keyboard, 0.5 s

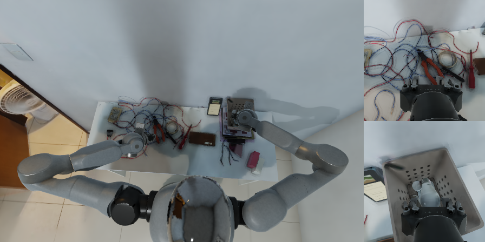R 360 1147 476, 17 91 38, 94 -3 -35, 65. L -183 1128 369, 12 88 45, 97 -1 -24, 47. Camera 1255, 0 93 37, 100 0 0

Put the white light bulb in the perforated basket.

R> a5 r58 s20 q1
